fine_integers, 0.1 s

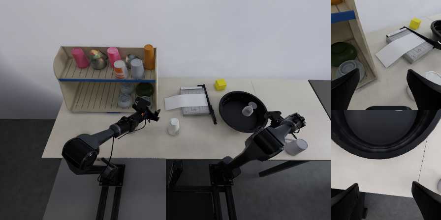R 186 -549 155, 16 7 -98, 12 -99 -5, 92. L 328 87 200, 72 -45 -52, -53 -85 -1, 82. Camera -181 33 1017, 52 -2 -86, -1 -100 2
18639,-54871,15544,-30652,-1712,-2551,9164,32770,8710,19979,24271,-7076,13662,8195

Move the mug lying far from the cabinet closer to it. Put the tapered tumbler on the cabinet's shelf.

18010,-59059,15733,-30690,-1081,-3635,9238,31562,6821,18991,23849,-7633,13514,8078
